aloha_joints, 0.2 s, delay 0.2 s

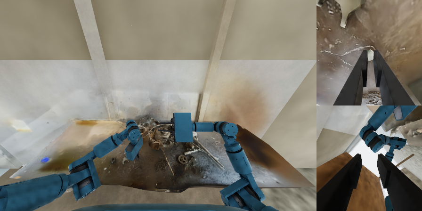R joints 138 -95 67 95 83 -68 -80, 440 -7 350, 0 100 0, -71 0 -71, 27. L joints -128 -96 146 -87 -30 111 -133, 488 157 27, 0 0 -100, 94 -34 0, 9. Torso joints 330. Base. Camera 53 2 697, 87 0 -49, 0 -100 0
[-2.231, -1.676, 2.550, -1.513, -0.524, 1.943, -2.328, 0.13, 2.400, -1.651, 1.172, 1.660, 1.448, -1.183, -1.398, 0.37, 0.330, 0.000, 0.000, 0.000]

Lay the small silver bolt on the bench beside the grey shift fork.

[-2.226, -1.676, 2.550, -1.507, -0.520, 1.933, -2.324, 0.03, 2.400, -1.651, 1.172, 1.660, 1.448, -1.183, -1.398, 0.36, 0.330, 0.000, 0.000, 0.000]
